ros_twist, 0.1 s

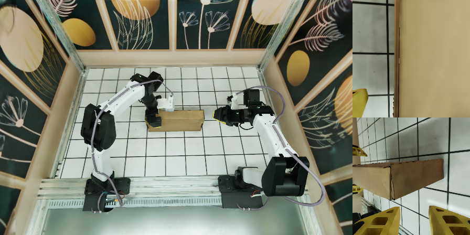R 269 -198 171, 33 66 -67, -1 -71 -70, 30. L 304 71 128, -10 -27 -96, -99 -3 11, 92. Camera -165 5 951, 49 -2 -87, -2 -100 1

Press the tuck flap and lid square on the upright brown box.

right_twist: {linear: {x: 0.000, y: 0.000, z: 0.000}, angular: {x: 0.00, y: 0.00, z: 0.00}}
right_gripper: {position: 0.030}
left_twist: {linear: {x: 0.005, y: 0.011, z: 0.020}, angular: {x: -0.22, y: 0.36, z: 0.06}}
left_gripper: {position: 0.093}
